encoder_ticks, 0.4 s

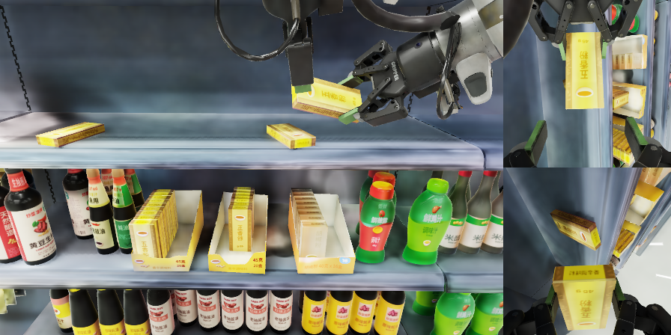R joints -8 -37 22 -147 78 138 40, 472 -134 425, 54 64 -55, -71 0 -70, 57. L joints -38 -26 -11 -130 30 141 30, 403 -44 494, 69 -21 -69, -71 0 -71, 86. Camera -74 27 520, 93 1 -37, 1 -100 0
1955,1624,2303,374,2933,3624,2499,57,1620,1752,1919,570,2385,3654,2391,86

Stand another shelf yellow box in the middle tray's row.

1955,1630,2304,377,2933,3628,2497,43,1620,1752,1920,570,2384,3654,2398,86
